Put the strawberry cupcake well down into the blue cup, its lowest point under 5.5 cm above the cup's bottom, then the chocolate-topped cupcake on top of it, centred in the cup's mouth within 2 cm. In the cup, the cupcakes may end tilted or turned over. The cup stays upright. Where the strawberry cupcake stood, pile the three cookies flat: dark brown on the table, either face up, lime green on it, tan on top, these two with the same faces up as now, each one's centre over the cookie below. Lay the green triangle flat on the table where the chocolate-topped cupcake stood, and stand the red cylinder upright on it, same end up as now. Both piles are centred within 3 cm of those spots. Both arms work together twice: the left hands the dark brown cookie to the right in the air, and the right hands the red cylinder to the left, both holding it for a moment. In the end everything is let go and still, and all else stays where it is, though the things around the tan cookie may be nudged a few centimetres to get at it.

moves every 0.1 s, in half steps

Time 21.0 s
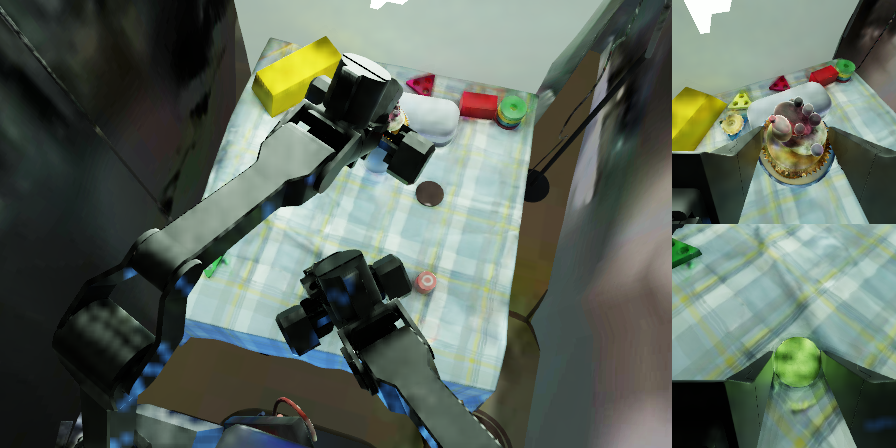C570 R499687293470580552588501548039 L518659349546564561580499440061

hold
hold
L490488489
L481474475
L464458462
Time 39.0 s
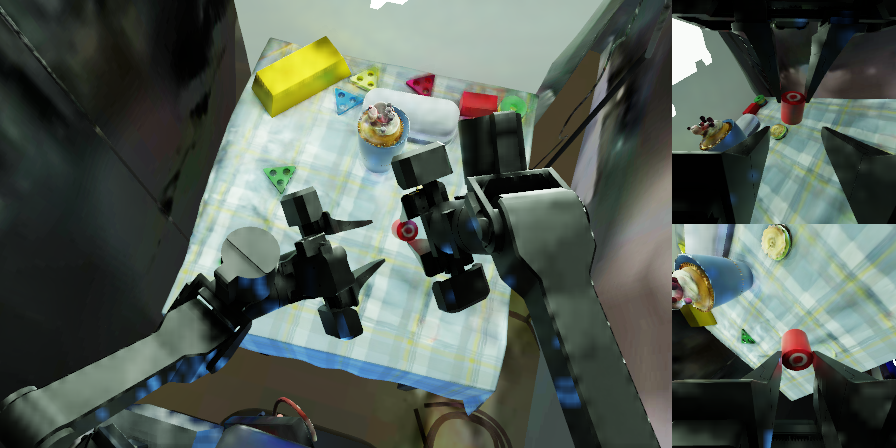C570 R523653301466589531531542415024 L512653300586528544531540414048

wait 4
L514504510
L529506518501500497500
L536510519
L536508519
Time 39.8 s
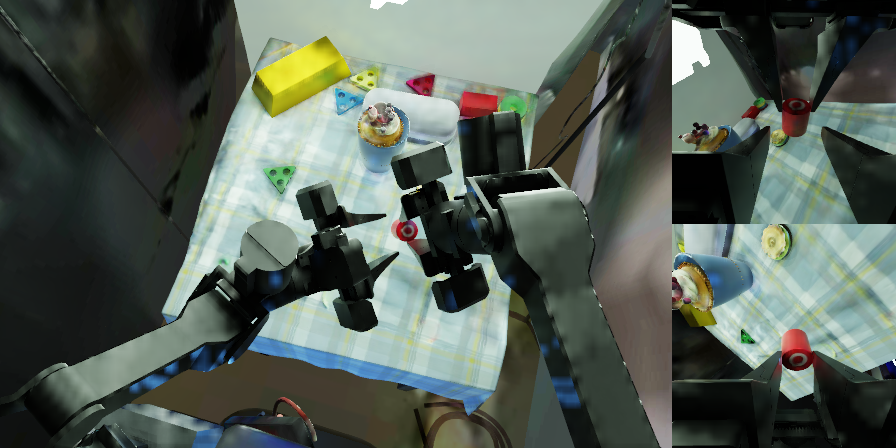C570 R523653301466589531531542415024 L518655303586526544532540414048

L530508515
L523506511
L511506507500500500467
L505504503500500500467
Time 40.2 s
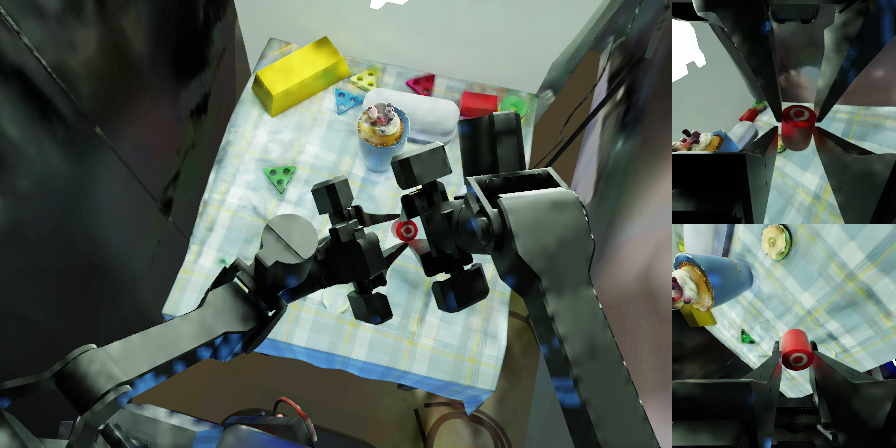C570 R523653301466589531531542415024 L522656305586526544532540414028

L502502499500500500482
L500502500500500500492
L500504500500500500492
L499504498500500500492
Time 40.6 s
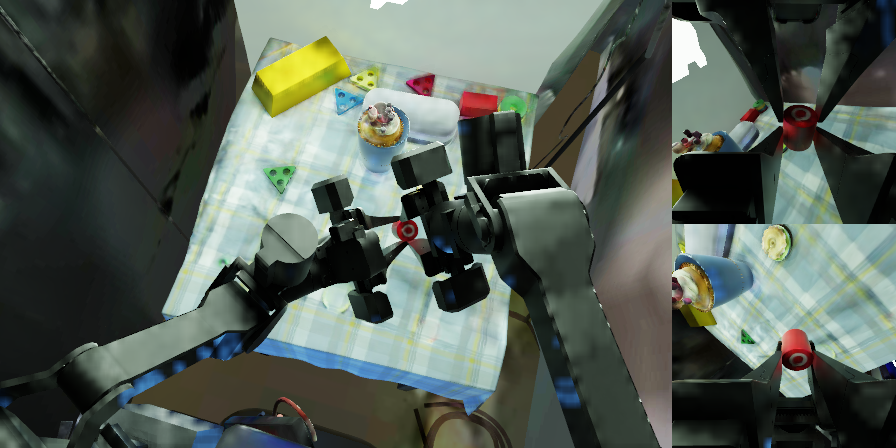C570 R523653301466589531532542415024 L522656306586526544532540414024

hold
hold
hold
hold
R500498500500500500523
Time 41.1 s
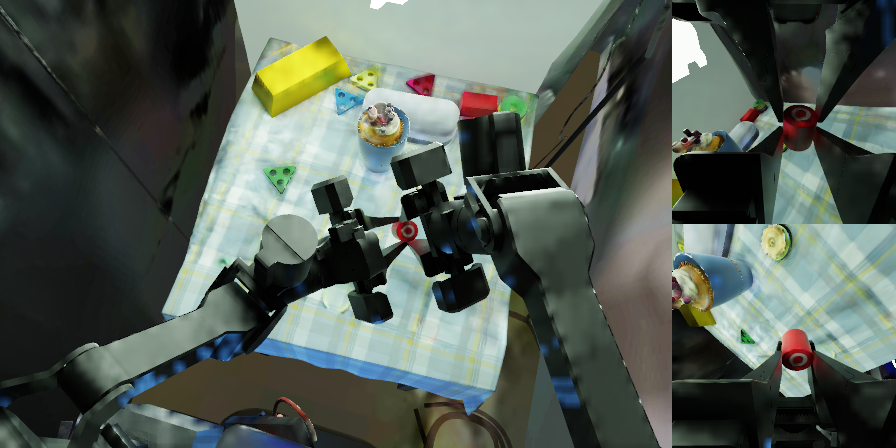C570 R523653301466589531532542415027 L522656305586526544532540414024

R500496500502500499523
R508478493501502502516
R516462484500504500500
R533438474503502497500 L484510508494492500490
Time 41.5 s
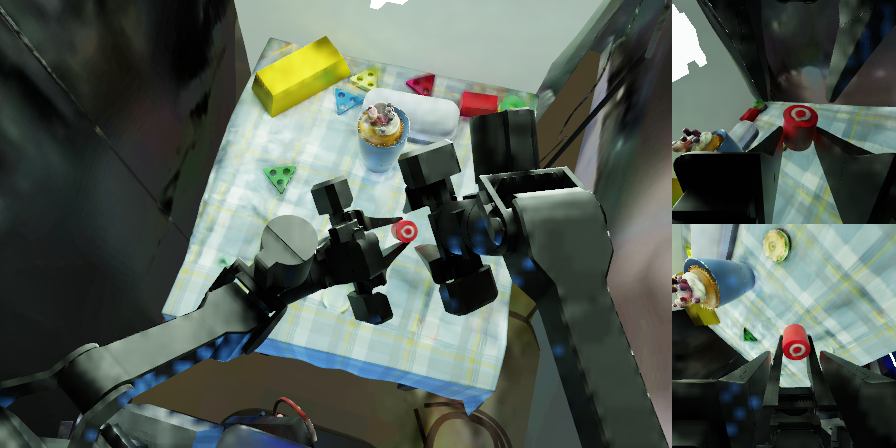C570 R525647299466588532530542415044 L521656305586526544532539414024

R545428466506500492500 L467516515491482497490
R576448457516482473500 L442530528485468492490
R600478452524464458500 L423538534479460488490
R611498448523454448500 L410542541476454485490
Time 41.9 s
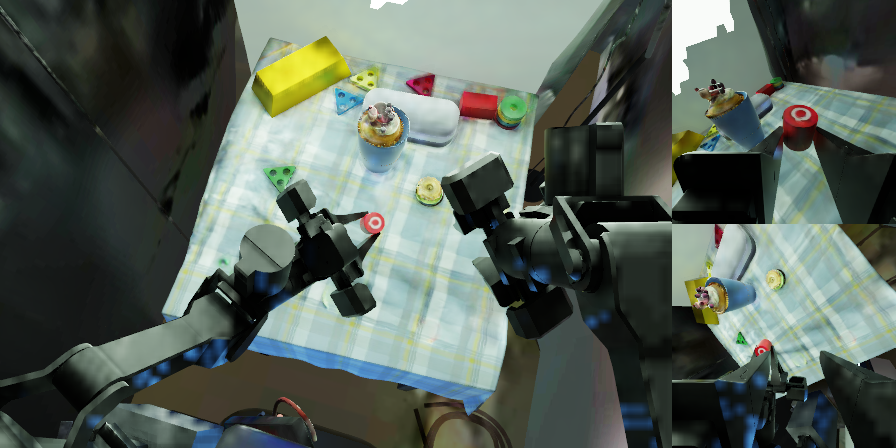C570 R541639291477590538552544427044 L509663311575528559553527420024

R614498449521454444500 L407544542477450482490
R611498448514454442500 L405544543479448482490
R614498449508456442500 L404546541481448481490
R608496451502460444500 L412540538485452480490
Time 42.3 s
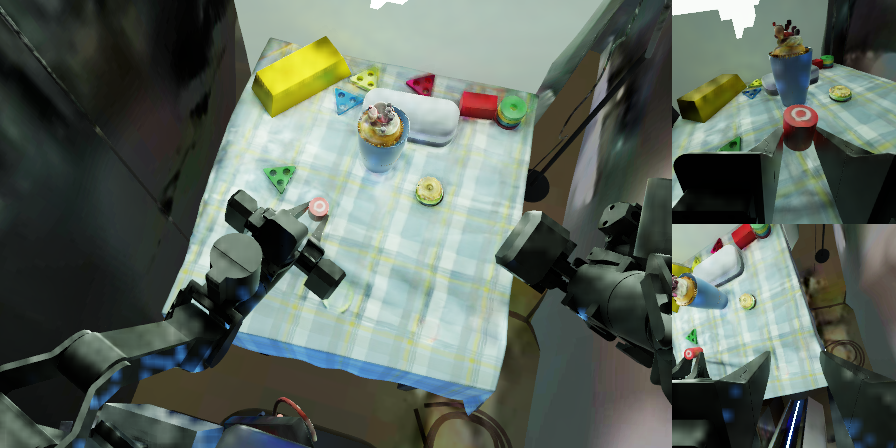C570 R564638281497591542585524453044 L490672319554530579581509441024

R602500453497464448500 L419538534487456481490
R575500466495472461500 L443528524491468486490
R551498476495482474500 L460520518492478490490
R521500489497492486500 L482508508496490495490
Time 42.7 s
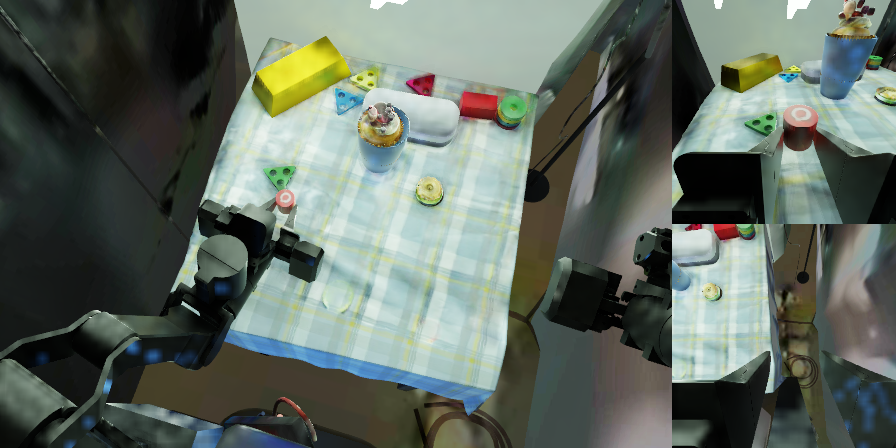C570 R577637275511590542595503469044 L479677323539531587591499459024

R507500496 L494504502
hold
hold
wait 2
L496504518
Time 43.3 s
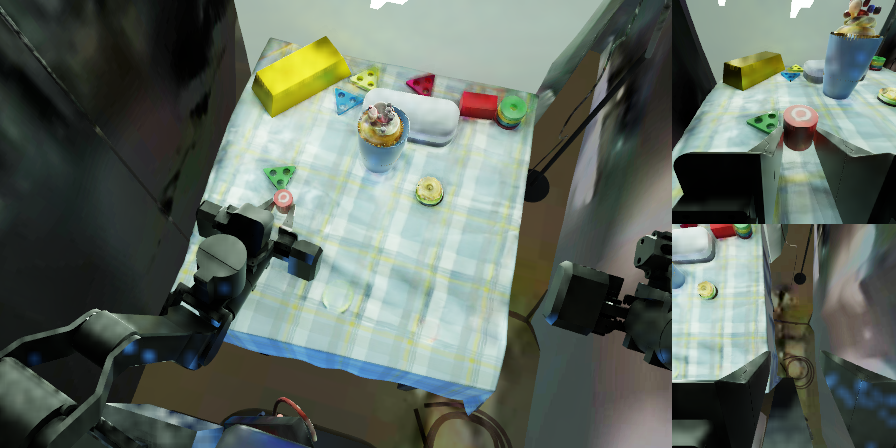C570 R578637275513590541595501469044 L479677323539531587592498460024

L493508534
L488510557
L489512567
L489514563
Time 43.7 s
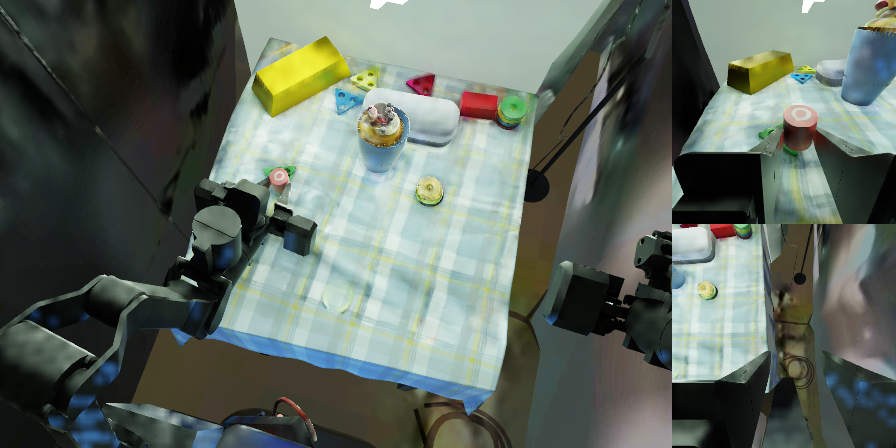C570 R578637275513590541595501469044 L477680334538531587592498460024

L490518552
L496520531
L501518515
L503512501503500501518
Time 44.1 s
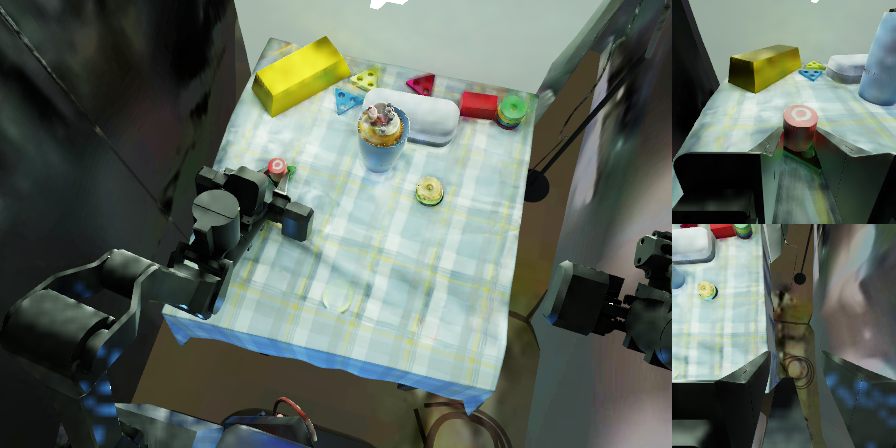C570 R578637275513590542595501469044 L476684340539531587592498460025

L502500499503500501518
L500500500500500500513
hold
hold
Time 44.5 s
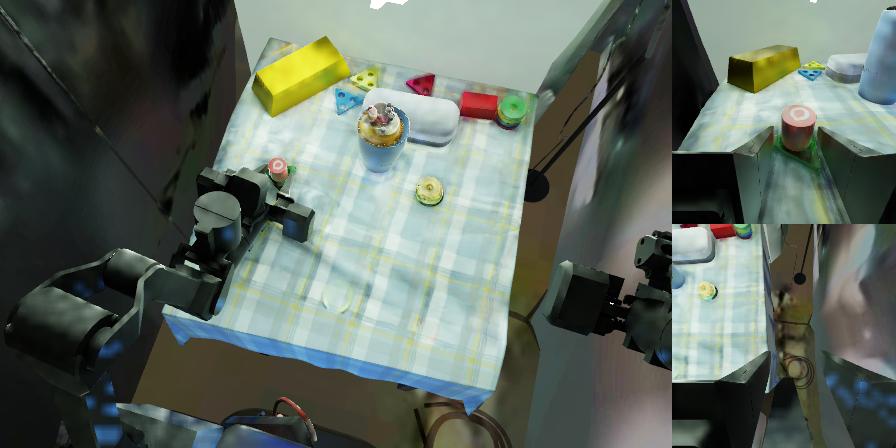C570 R578637275513590542595501469044 L476684340538531587592499460041

hold
L494482489
L490464476
L483444455492500503500
L476432443487500506500
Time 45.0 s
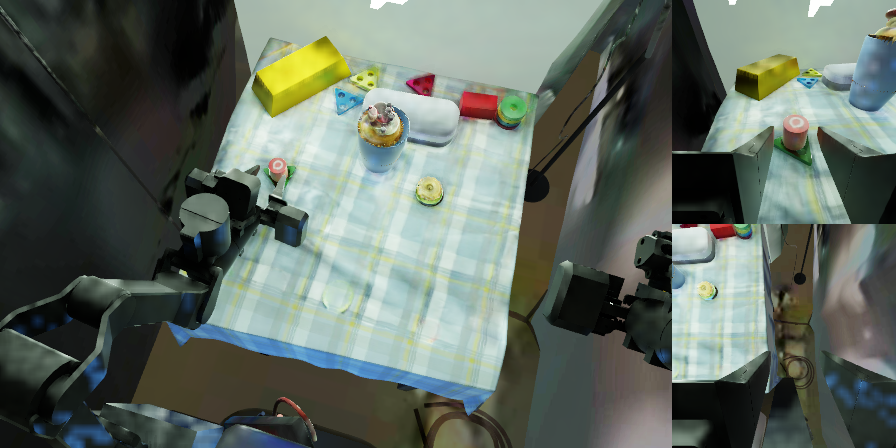C570 R578637275513590542595501469044 L473675334538534586592498460041

L473436439478500510500
L474446441472500511500
L476450441468500513500
L478448442468500513500
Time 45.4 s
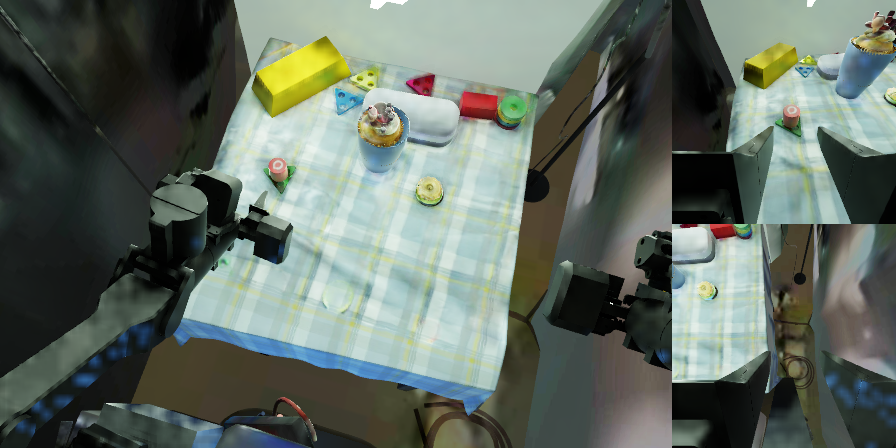C570 R578637275513590542595501469044 L468664322534553578592498461041

L480458454474498511500
L484466465482500508500
L492484482491500503500
L498492494
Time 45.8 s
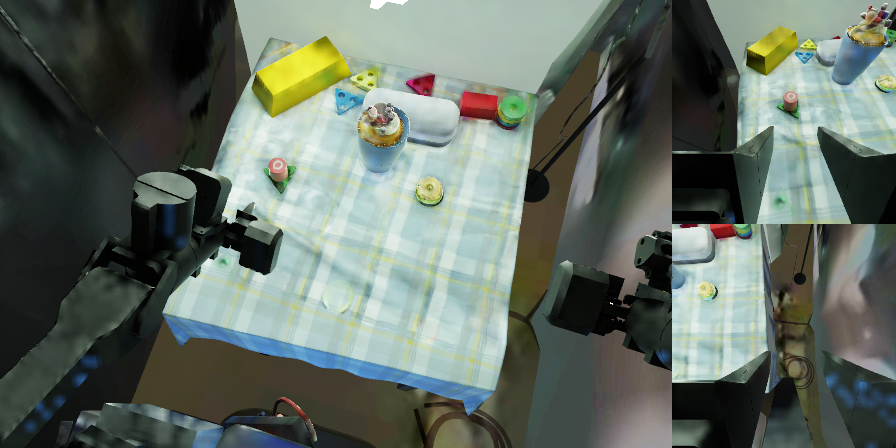C570 R578637275513590542595501469044 L466659316531563571592498461041

L502498499
L502500499
hold
hold
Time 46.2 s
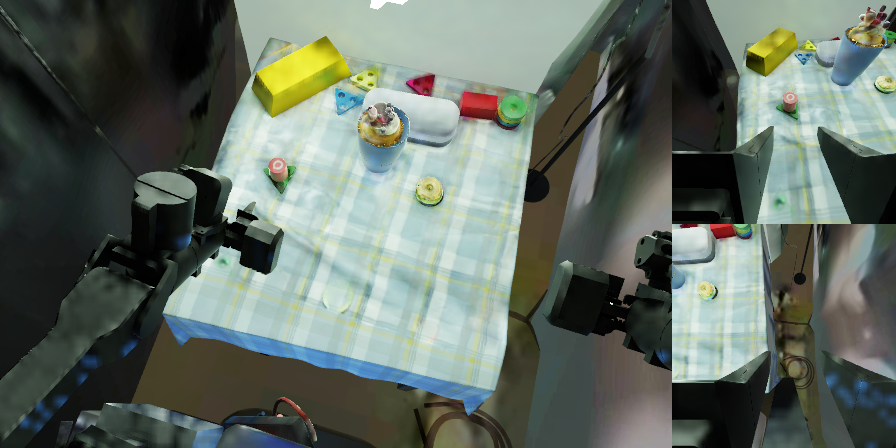C570 R578637275513590542595501469044 L466658317531562571592498461041

hold
hold
hold
hold
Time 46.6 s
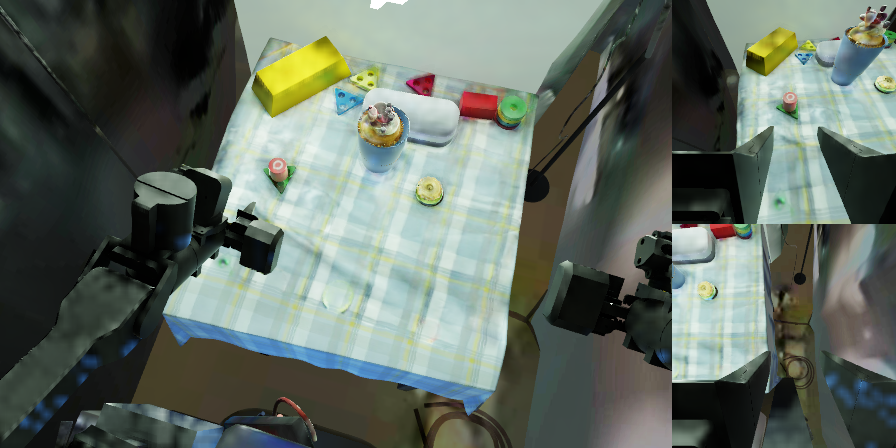C570 R578637275513590542595501469044 L466658316531562571592498461041

hold
hold
hold
hold
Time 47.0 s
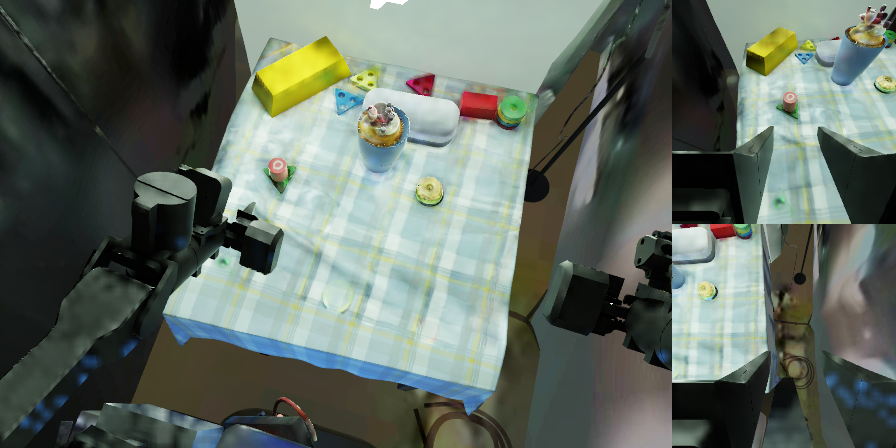C570 R578637275513590542595501469044 L466658316531563571592498461041

hold
hold
hold
hold
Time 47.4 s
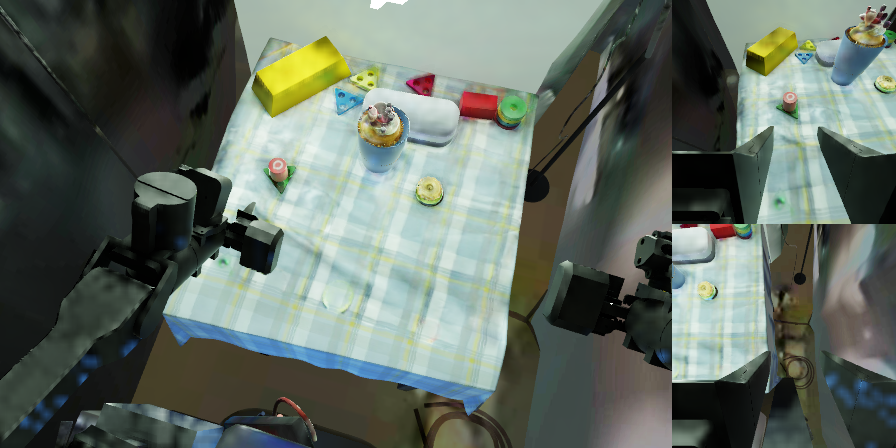C570 R578637275513590542595501469044 L466658316531563571592498461041

done
